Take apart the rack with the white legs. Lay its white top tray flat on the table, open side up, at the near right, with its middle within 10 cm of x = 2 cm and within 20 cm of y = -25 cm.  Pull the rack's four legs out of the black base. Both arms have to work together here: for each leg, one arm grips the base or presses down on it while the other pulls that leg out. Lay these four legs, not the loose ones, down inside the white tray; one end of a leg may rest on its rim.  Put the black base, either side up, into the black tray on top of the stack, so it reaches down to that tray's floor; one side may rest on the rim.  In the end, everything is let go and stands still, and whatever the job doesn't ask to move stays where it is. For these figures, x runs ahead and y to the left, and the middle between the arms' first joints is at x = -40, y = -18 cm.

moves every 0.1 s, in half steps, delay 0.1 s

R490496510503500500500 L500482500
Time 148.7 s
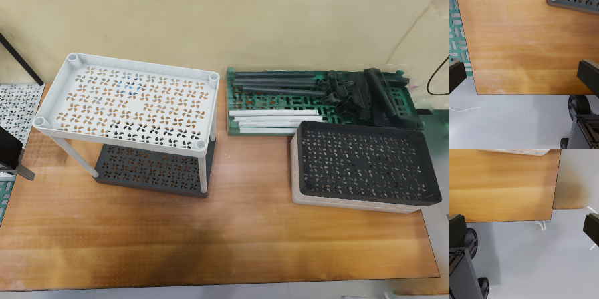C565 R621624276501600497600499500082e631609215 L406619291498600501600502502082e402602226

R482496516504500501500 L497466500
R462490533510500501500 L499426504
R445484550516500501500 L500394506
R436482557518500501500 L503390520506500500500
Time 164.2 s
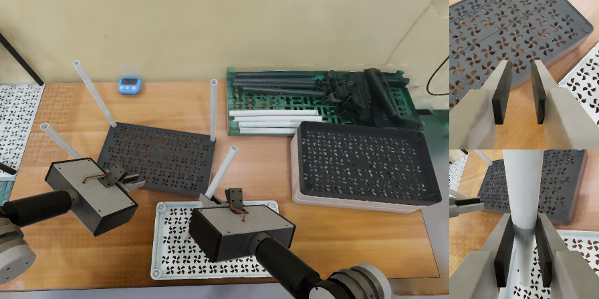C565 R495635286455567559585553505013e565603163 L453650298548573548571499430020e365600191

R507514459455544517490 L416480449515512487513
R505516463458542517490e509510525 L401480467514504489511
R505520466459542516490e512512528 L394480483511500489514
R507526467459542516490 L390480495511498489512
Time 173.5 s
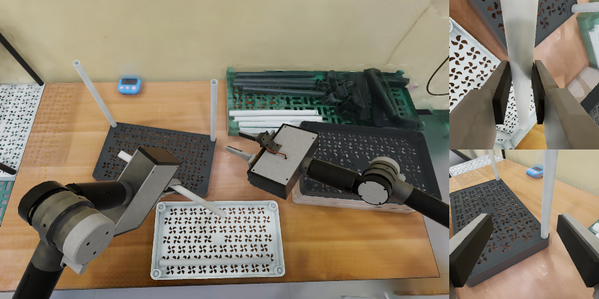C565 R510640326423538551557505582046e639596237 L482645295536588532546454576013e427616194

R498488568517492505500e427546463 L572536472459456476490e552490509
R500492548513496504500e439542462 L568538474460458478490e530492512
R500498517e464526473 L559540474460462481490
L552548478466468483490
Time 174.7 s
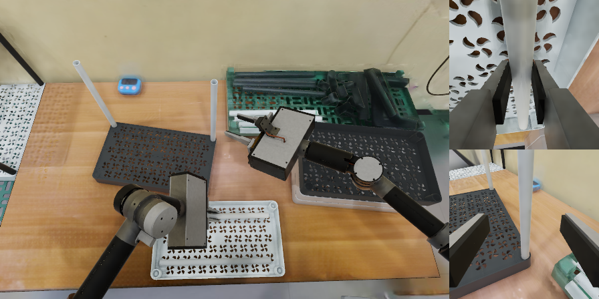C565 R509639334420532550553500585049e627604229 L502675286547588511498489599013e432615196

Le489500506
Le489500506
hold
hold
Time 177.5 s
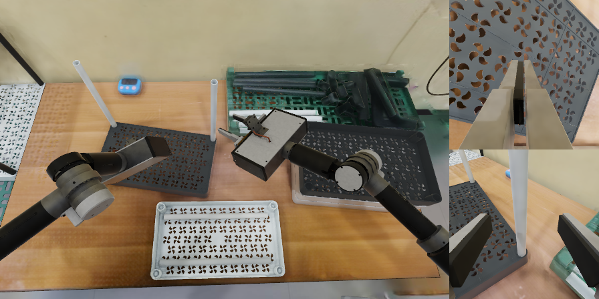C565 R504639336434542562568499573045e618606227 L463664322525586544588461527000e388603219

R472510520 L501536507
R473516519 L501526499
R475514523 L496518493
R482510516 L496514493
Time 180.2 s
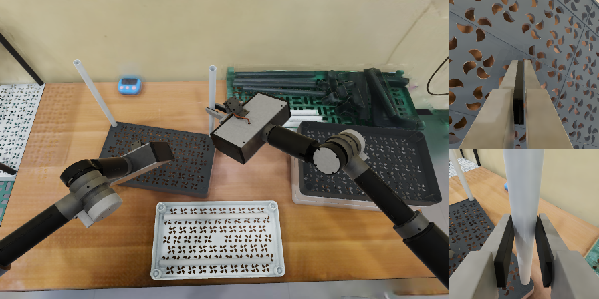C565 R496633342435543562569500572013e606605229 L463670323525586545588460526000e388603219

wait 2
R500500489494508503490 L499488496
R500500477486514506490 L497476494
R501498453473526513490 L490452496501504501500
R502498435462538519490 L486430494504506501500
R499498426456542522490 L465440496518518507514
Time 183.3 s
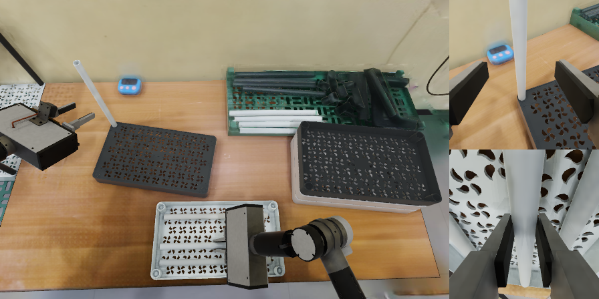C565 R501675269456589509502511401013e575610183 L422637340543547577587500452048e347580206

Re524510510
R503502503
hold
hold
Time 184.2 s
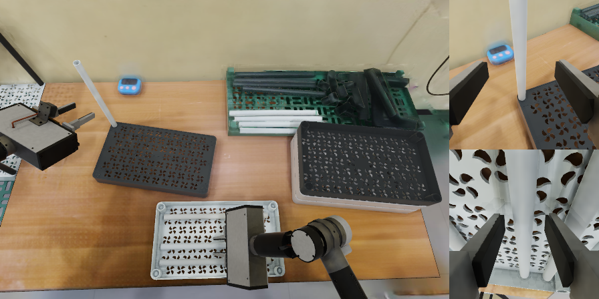C565 R501675269456589509502511401027e577611184 L422637340543547577587500452048e347580206

hold
hold
R500482500
R500464500
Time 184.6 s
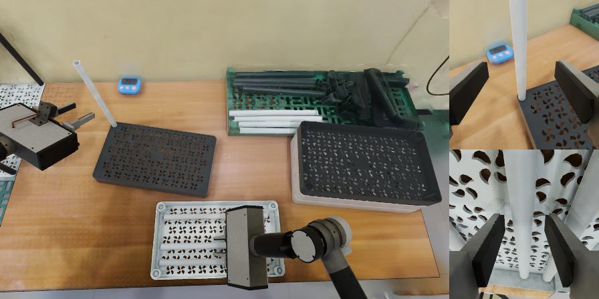C565 R501674268456589509502511401027e578611185 L422637340543547577587500452048e347580206

R496440513506492497500e520506531
R493422521511484494500e527506552
R492446545524470490494
R485476561534456486494
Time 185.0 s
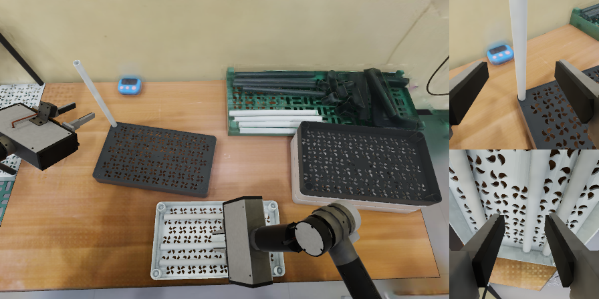C565 R499661273458590512516520403023e581611193 L422637340543547577587500452048e347580206

R481490568538448484494
R478494574539446483495e533488592
R481498574541446481493e533484592
R484498577544444481494
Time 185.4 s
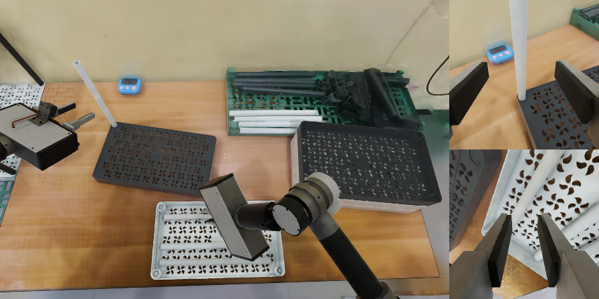C565 R494659288463590523556542428013e585609210 L422637340543547577587500452048e347580206

R482496575542444480495
R480498572542444480500
R478498571539448483500
R482502567537452483500
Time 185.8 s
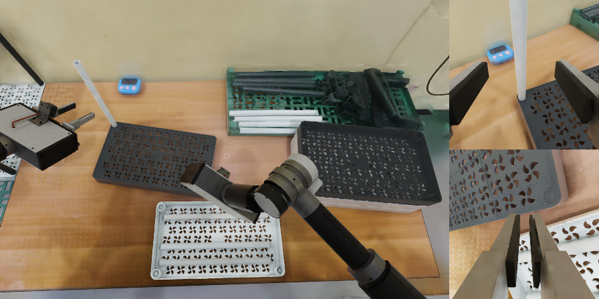C565 R489659303462586536584548474006e588604223 L422637340543547577587500452048e347581207

R481518557527464487494 L506508514
R479536547517476491494e490476538 L510516527
R488542530508488494500e490482524 L514516531
R493540513 L516516530
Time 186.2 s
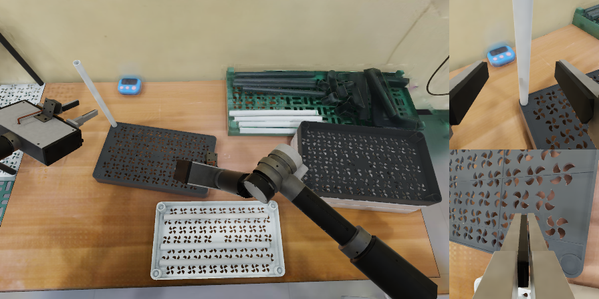C565 R486665314461582541590543499000e588600230 L423639345542547578588501452049e350582210

R497530500 L519518532
R503520494 L520520534
R504512496 L514512525
R503508497 L510508515
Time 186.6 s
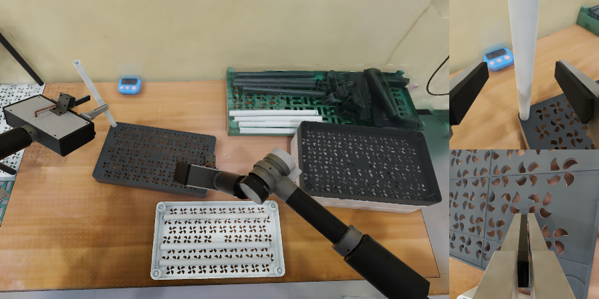C565 R485670314461582541590544499000e587600231 L427643351543546578588500452049e355584216

R503504497 L504504507
hold
R501504499
hold
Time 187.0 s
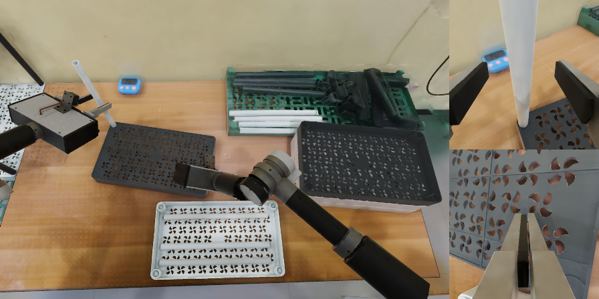C565 R485670314460582541590544499000e587600230 L428643352543546578588500452049e356584217

hold
L500500500500500500482
L500500497500500500482
L499500499500500500466
L497500500500500500470
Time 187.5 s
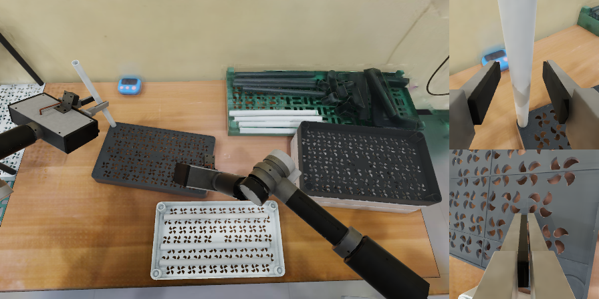C565 R485670314460582541590544499000e587600230 L428643352543546578588500452013e356584217

L500500500500500500488
L500500500500500500488
L500500500500500500488
L500492500
L500486500
L500476500
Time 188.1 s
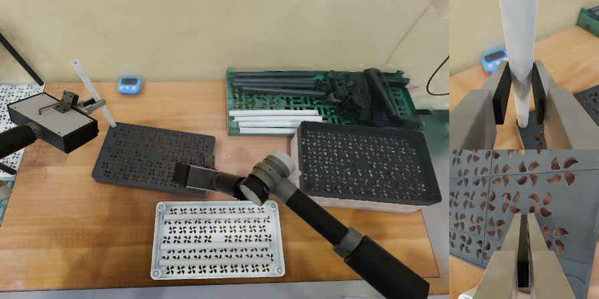C565 R485670314460582541590544499000e587600230 L428642352543546578587501452013e355583217

L500468500
L499464499
L500458500
L499474501
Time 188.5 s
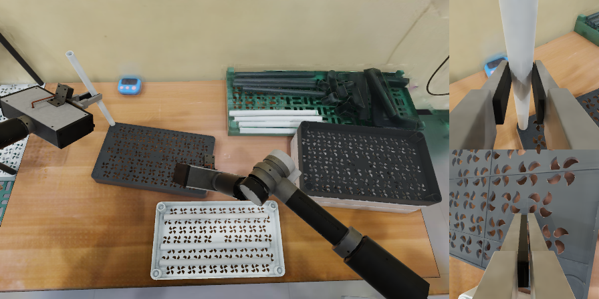C565 R485670314460582541590544499000e587600230 L428634352543547578587500452013e352580218

L499494501
hold
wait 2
R503490497 L513500487493494496490
R504478496 L524498476486488492490
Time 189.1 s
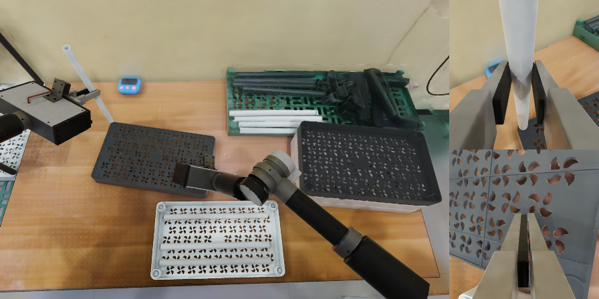C565 R485670313461583541590543499000e588600230 L428634351541548577589499454013e353581217

R508454497 L552496450474474480490
R513434496503498500500 L573498429464462473490
R547438498513486496500 L590496417462460471490
R581450498521474493500 L591498416459458468490
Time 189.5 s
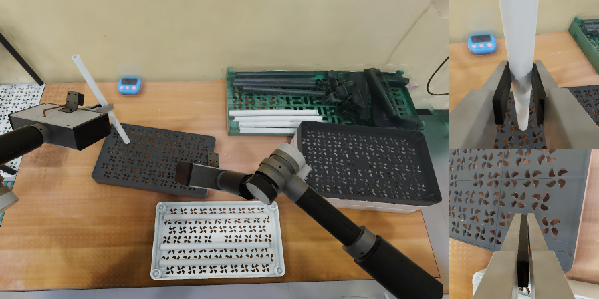C565 R490657312460581542591542506000e596601231 L441634337531561573595475482013e363591213

R602460499527470490500 L594496416459458468490
R610466499528468488500 L593498417457458469490
R613468499527466487500 L593506420459458468490e624560490
R615468500528466486500 L590514420459456468490e631554483
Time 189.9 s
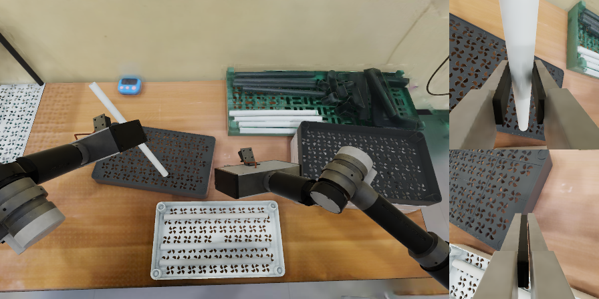C565 R512650310455576547588530536000e622604229 L460635319524577559585454525013e385605211

R615468500530468487500e626490472 L586522424459456468490
R616468499530468487500e621486465 L581526428460460469490
R612470497527468487500 L577534430459458471490
R607470499525470488500 L576538431457456469490
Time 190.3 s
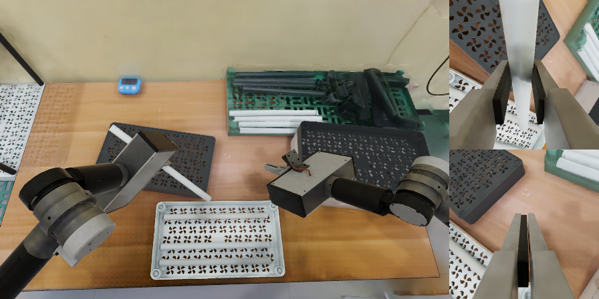C565 R535642310449569551577511563000e647600225 L476641302526588540558452566013e409613205

R579478502520480491500 L576540429457458469490
R552490501511488494500e544488476 L574542430457458469490
R524496498504494496500e513502481 L574544430457458469490
R506500500 L573544429456458471490
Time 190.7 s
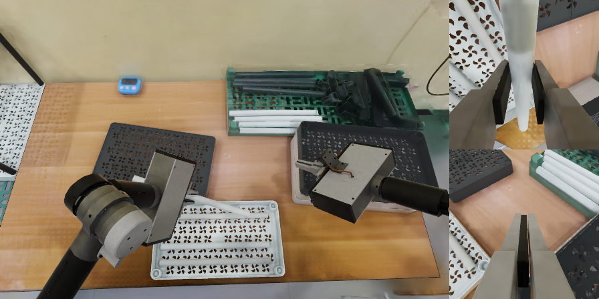C565 R547640309447567551569500572000e661595221 L492650287538590521521469593013e427615197

L559552443464464476490e518504467
L546560456473472482490e484506476
L518576473486488492490
L504586490
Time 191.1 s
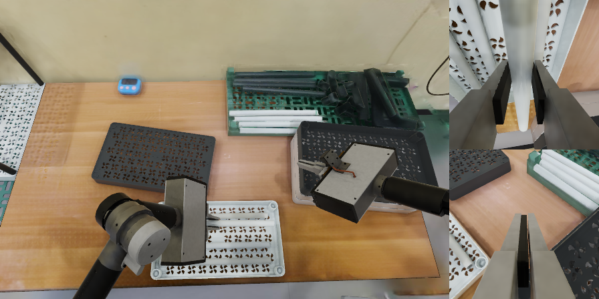C565 R547639309447567551570500572000e661595221 L503663278547587511499488599013e431616191

L499566496e465504505
L497540497e461502515
Re497506492 L496524501
Re496508490 L499516499
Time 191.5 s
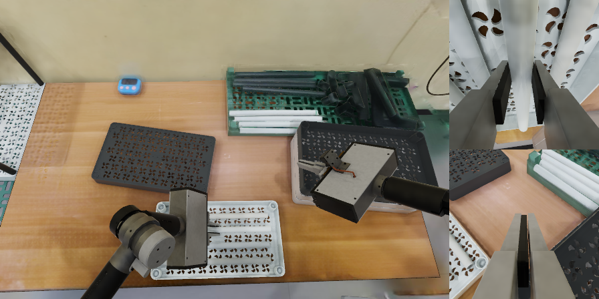C565 R547639309447567552570500572000e661596220 L502674277547588511498489599013e426617190

L500506500
Le486500509
Le486500509
hold
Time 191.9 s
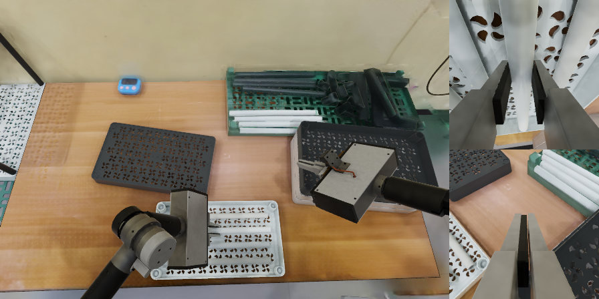C565 R547639309447567551570500572000e660596220 L502675277547588511498489599013e425617191

hold
hold
L500500500500498500516
L500500500500498500516
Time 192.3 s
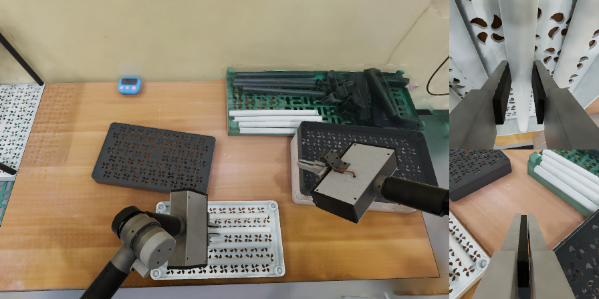C565 R547639309447567551570500572000e660596220 L502675278547588511498489599020e425617191

L501500499500500500508
hold
hold
hold
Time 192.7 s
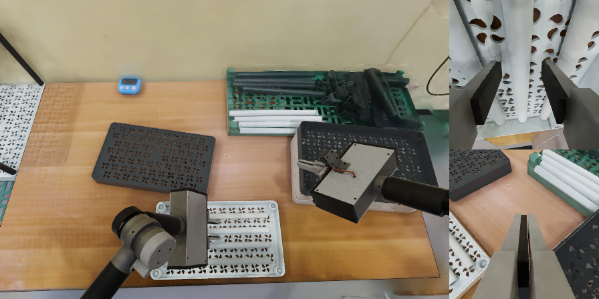C565 R547639309447567551570500572000e660596220 L502675278547588511498489599029e425617191

L500484500
L500466500
L492440506503506503500
L482420510504512504500e472494537
L455442526517530511495e441490554
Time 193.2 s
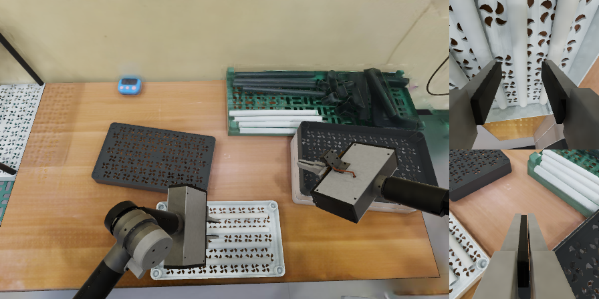C565 R547639309447567551570500572000e660596220 L500663278546588510502488599029e421616195

L427474540528546520495
L411488545530550524494
L406492548529554525494
R490506502 L404494546530556527493
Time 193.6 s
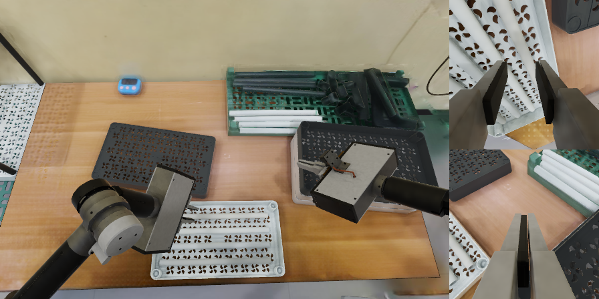C565 R547639309447567551570500572000e659597220 L483659286536592514543471585019e405612206

R480510503 L404494549531554525495e418470532
R458520506 L404494546531554525495e418468523
R438530509 L406494545531556525500
R427534509 L404498546531556525500
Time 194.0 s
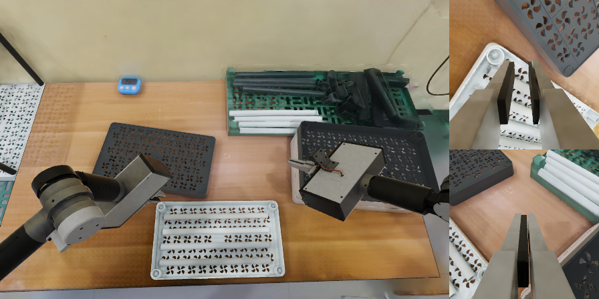C565 R539643311447567552570499572000e652599222 L463658296526594524580466549009e386605212

R425534511 L406498548531552525500
R425534508e424528501 L409502550533552521492
R425534508e419528497 L410508552534554517492
R427538506 L406514556536554515500e418452475
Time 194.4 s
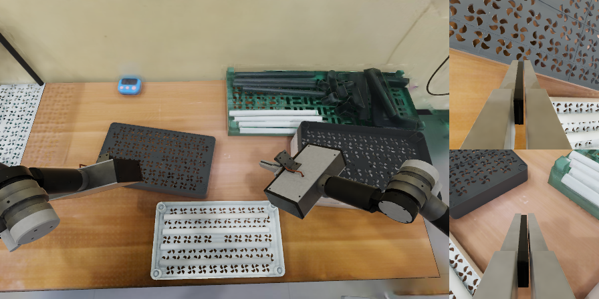C565 R523651313447567552569500572000e638604224 L445658308525589539596472502000e366594213

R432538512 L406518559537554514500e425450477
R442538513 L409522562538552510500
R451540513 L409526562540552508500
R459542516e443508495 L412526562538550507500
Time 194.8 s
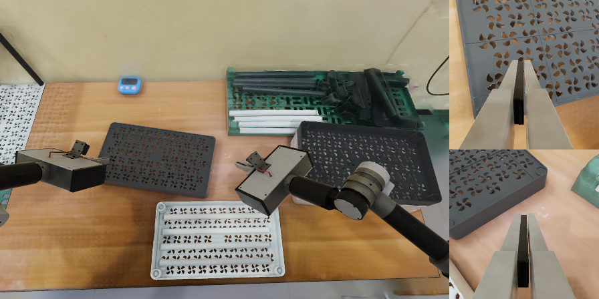C565 R511659317447567552570500572000e624606225 L427662322539576551588485454000e351581213

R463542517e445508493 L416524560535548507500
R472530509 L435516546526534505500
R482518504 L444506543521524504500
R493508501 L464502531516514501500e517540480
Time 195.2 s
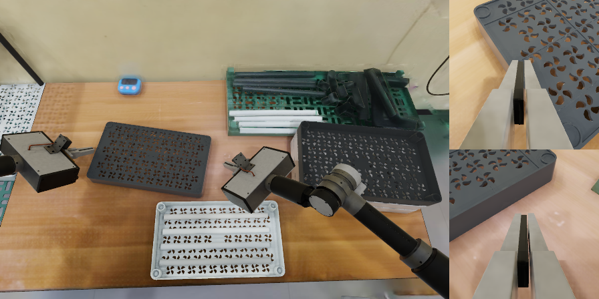C565 R505666320447567552570500572000e616607226 L415666330550569552573499432000e345569221

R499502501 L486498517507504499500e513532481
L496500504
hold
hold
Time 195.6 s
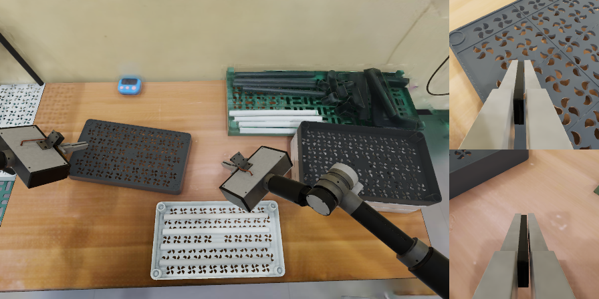C565 R505666320447567552570500572000e615607226 L413666332552567553572500430000e347572219

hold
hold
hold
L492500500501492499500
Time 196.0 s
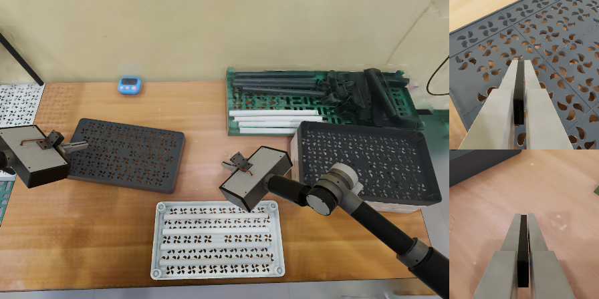C565 R505666320447567552570500572000e615607226 L413666332552567553572500430000e346572219

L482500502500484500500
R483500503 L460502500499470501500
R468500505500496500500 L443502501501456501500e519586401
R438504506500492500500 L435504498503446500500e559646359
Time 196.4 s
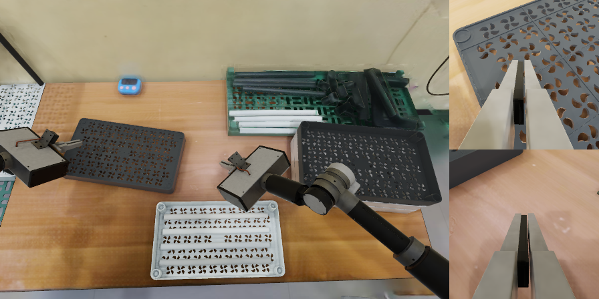C565 R502666320446567551569500573000e611606227 L408666333541567561583500444000e348576213

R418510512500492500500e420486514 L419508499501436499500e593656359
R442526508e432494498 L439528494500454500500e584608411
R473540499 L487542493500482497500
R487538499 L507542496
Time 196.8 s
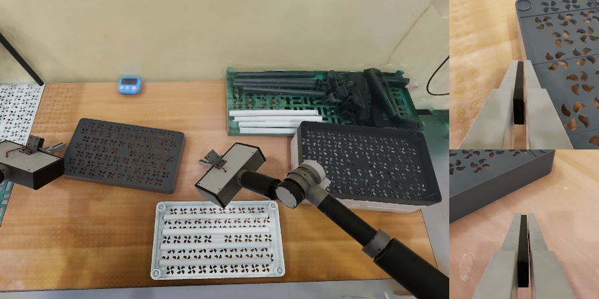C565 R490672323444567550566500575000e600604229 L397669334521566572596501472000e359596196

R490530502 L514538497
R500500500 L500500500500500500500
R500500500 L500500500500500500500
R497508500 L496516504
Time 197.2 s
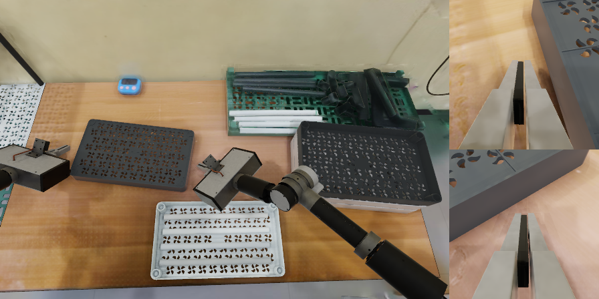C565 R489675323444567549566500575000e597603229 L397669335521565573596501472000e362598195

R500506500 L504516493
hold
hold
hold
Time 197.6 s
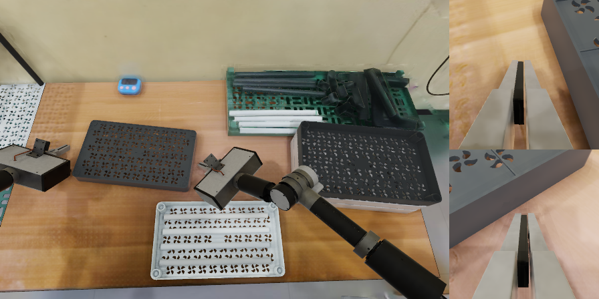C565 R489676322445567549566500575000e597603229 L398673333521566572596501472000e363599195

hold
R500500503501502501500 L506502500
R501502507503504503500 L510506498
R499504510504508507500 L518512493
R496506513507510510500 L527516490
R487506507506506506500 L531512491
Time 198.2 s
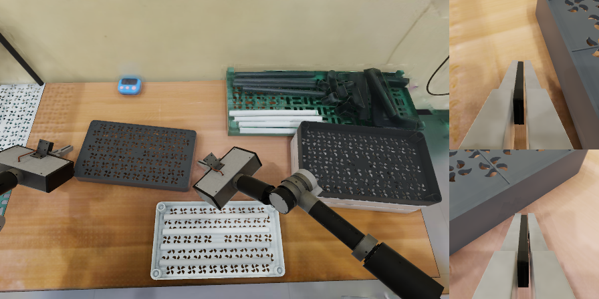C565 R488676325444562555570500572000e596604228 L401674333521566573596501472000e366601194

R480504503 L531508494
R482496502 L525504497
R484492502 L520500497
R487494502 L514500497
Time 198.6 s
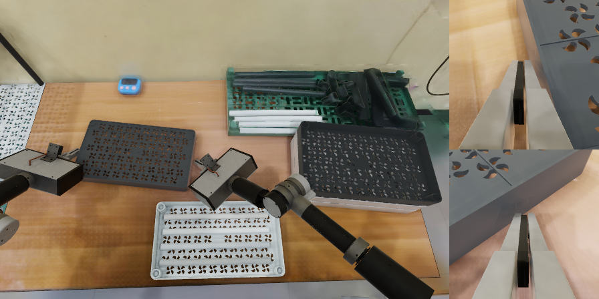C565 R486677326445562556571499571000e592603227 L405675332519566572596502473000e370604193

R492494500 L513500498
R493484499 L510488498
R494474500 L507476499
R494462500 L507468499
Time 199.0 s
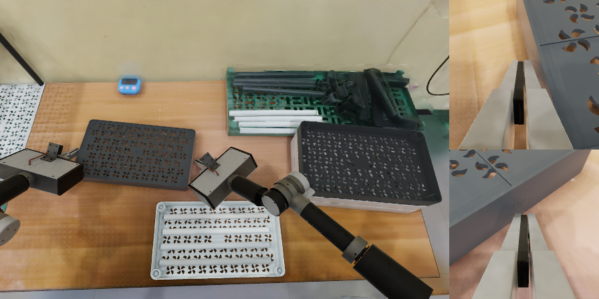C565 R486676325446563555571499571000e592603227 L405673332519566573596502474000e370604192

R494456500 L507464499
R494472500 L507478499
R494488500 L508494500
R496496499 L507500499
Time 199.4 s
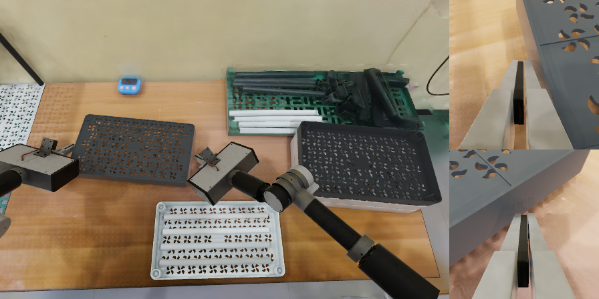C565 R486670326446563556571499570000e594604227 L405668332519566573596502474000e369603192

R496496499 L507500499
R496496499 L508502500
R496496499 L508500500
R493494499 L507500499
R493494499 L507500499
R500486497 L511490497
R504476496 L513480496
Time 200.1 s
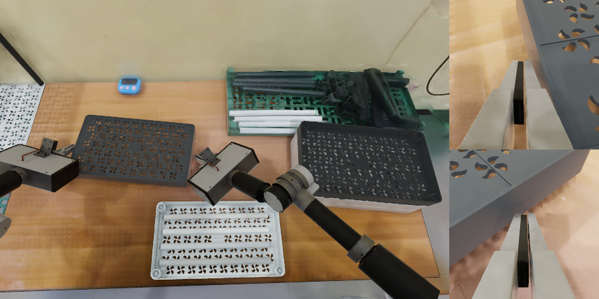C565 R487669326446563556571499570000e595604226 L405667332519566573596502474000e368603191

R511452494 L518458493
R518432490 L525438491
R525416491 L532422490
R530410490 L535412487
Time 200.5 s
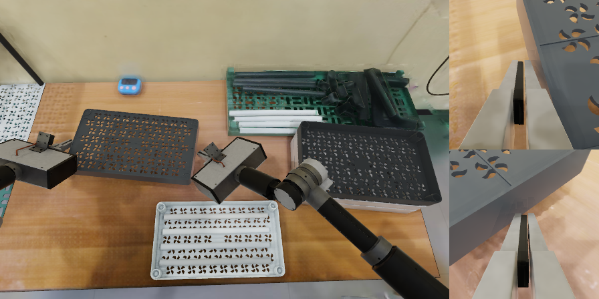C565 R491656324446563555571499570000e601606225 L409655330519566572596502474000e368603191

R542422488 L548424488
R554436488 L562438488
R576460491 L585462488501506499500
R592480489 L602480488501512499500
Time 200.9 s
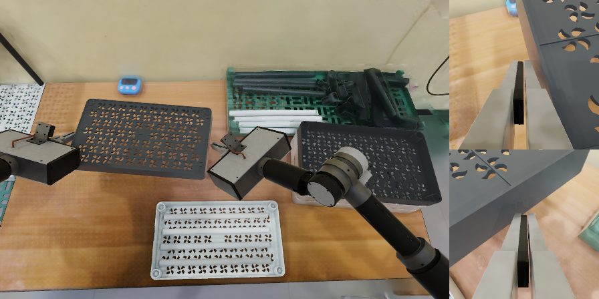C565 R503642322445562556571499570000e613608223 L421642327519566572596502472000e371604192

R603492489 L610490488499514499500
R606496489 L613494488499514499500
R609498489 L616494488501514499500
R609500489 L616494488501514499500
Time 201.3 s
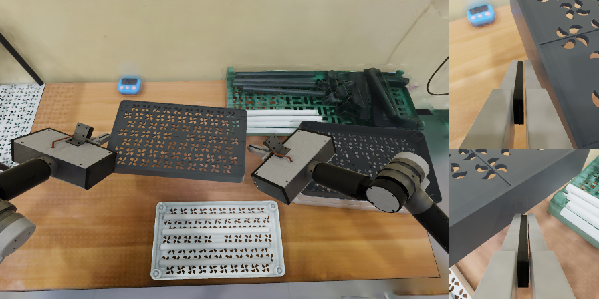C565 R525641319445562556571500570000e632608217 L444641325526566570593502464000e381608196

R607500488e582494460 L614498486500514497500
R607498488e579490457 L613496488501514499500
R607498488 L614496486500514500500
R609498486 L616494485499514499500
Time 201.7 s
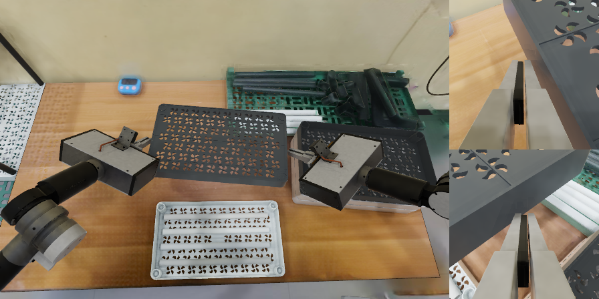C565 R549640316445562556571500570000e650605209 L467641322532567567589502455000e393611200

R607498488 L614492486501514499500
R607498488 L614494486501514499500e569508518
R607498488500498500500 L614496486499514499500e570506521
R607500488 L614494486499514499500
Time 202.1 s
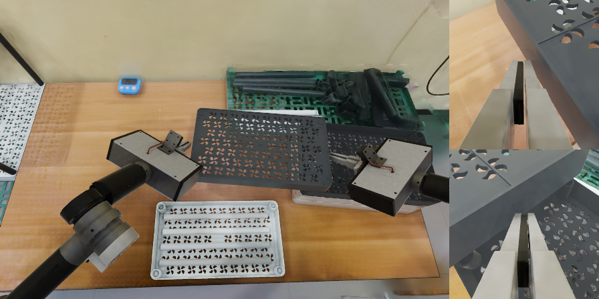C565 R572639313444562555570500571000e667599201 L490640320539567564585502447000e406613205

R609500489e558468453 L613492488500514500500
R607500488e549470453 L613492488500514500500
R603500489496500501500 L610494488499514499500
R602502491493500501500 L609494489496514499500
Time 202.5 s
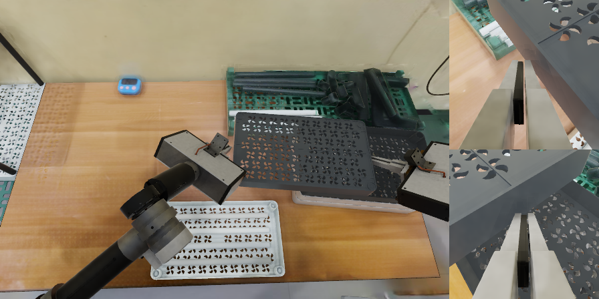C565 R595639311444562555570501571000e680591192 L513640317545568559579501439000e420611211

R598502495493500501500 L605494493493508501500
R593504496492500500500 L600492495493502501500
R592504498490502502500 L600490495492502500500
R589504501489500503500e508490491 L598494498489502500500e568462547
